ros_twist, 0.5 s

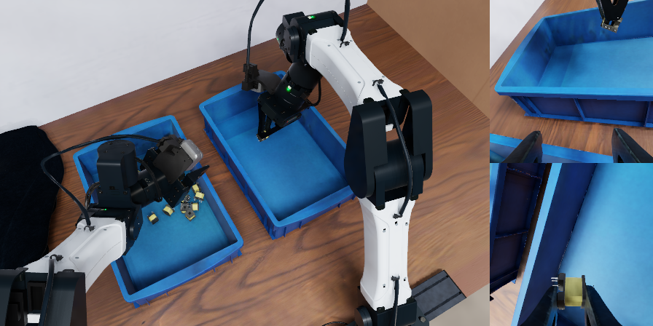R 411 -256 157, 7 44 -90, 32 -86 -40, 15. L 417 -102 148, 32 -87 -37, -94 -24 -25, 45. Camera -16 12 834, 47 -24 -85, -46 -89 0

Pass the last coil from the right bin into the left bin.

right_twist: {linear: {x: 0.004, y: 0.003, z: 0.015}, angular: {x: 0.04, y: 0.05, z: -0.06}}
right_gripper: {position: 0.009}
left_twist: {linear: {x: -0.005, y: -0.130, z: 0.013}, angular: {x: -0.29, y: -0.02, z: -0.13}}
left_gripper: {position: 0.046}
